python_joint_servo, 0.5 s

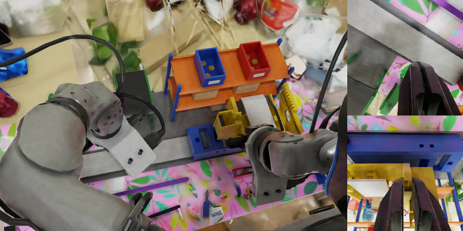R joints -66 -42 95 -31 -67 20 80, 232 -62 88, 51 -4 -86, 6 100 -2, 7. L joints -94 57 -118 20 5 -31 -36, 280 156 62, -1 -11 -99, -45 89 -9, 0. Camera 20 194 715, 40 -21 -89, -28 -95 10
right.servo_j([-1.160, -0.739, 1.651, -0.535, -1.172, 0.349, 1.392])
right.gripper.move(0.007)
left.servo_j([-1.637, 0.992, -2.058, 0.353, 0.081, -0.542, -0.631])
left.gripper.move(0.000)

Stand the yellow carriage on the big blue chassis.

right.servo_j([-1.151, -0.729, 1.661, -0.526, -1.181, 0.358, 1.372])
right.gripper.move(0.000)
